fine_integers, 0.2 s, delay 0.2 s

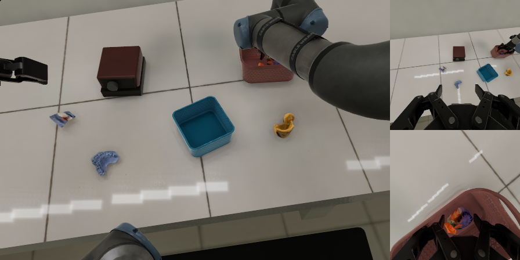R 746 -202 30, 0 0 -100, -57 -82 0, 78. L 377 351 421, 47 -2 -88, -1 -100 2, 88. Camera -1 3 866, 51 6 -86, 1 -100 -6
74594,-20227,2970,-29968,9310,35,7801,37680,35099,42083,30271,-137,7646,8758

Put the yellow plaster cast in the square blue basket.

74375,-19742,7015,-29960,9342,39,7853,37681,35099,42084,30271,-137,7647,8760
